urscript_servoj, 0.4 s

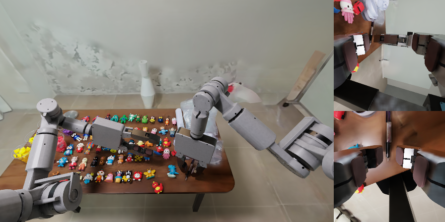R joints -38 90 43 -79 39 114 77, 433 -106 45, 0 0 -100, -45 -89 0, 38. L joints -119 -98 79 -79 -63 110 -13, 490 62 169, -11 -94 -32, -3 -32 95, 102. Torso joints 314. Base. Camera 60 1 801, 73 0 -68, 0 -100 -1
servoj([-0.6641, 1.5682, 0.7557, -1.3822, 0.6879, 1.9943, 1.3372]) # right
rq_move(158) # right
servoj([-2.0752, -1.7151, 1.3733, -1.3843, -1.1020, 1.9225, -0.2325]) # left
rq_move(0) # left
set_torso([0.314])
set_base([0.000, 0.000, 0.0000])

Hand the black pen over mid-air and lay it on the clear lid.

servoj([-0.6665, 1.5682, 0.7555, -1.3767, 0.6852, 1.9877, 1.3369]) # right
rq_move(153) # right
